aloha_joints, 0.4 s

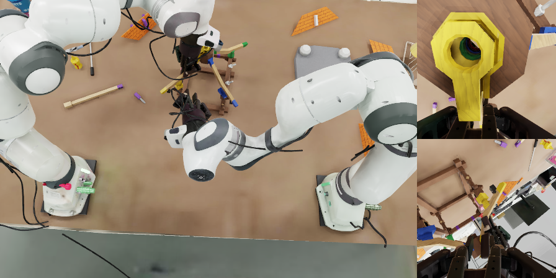R joints 42 20 47 -120 -91 104 -13, 249 68 265, 90 17 -40, 9 84 54, 29. L joints -34 18 -17 -103 5 106 -1, 368 101 215, -18 18 -97, -77 -63 2, 12. Camera -262 -6 1205, 35 0 -94, 5 -100 2
[-0.592, 0.316, -0.298, -1.799, 0.093, 1.846, -0.025, 0.14, 0.741, 0.341, 0.822, -2.101, -1.586, 1.824, -0.231, 0.33]

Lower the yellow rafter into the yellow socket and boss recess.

[-0.592, 0.326, -0.298, -1.810, 0.094, 1.865, -0.026, 0.00, 0.741, 0.341, 0.822, -2.101, -1.586, 1.824, -0.231, 0.34]
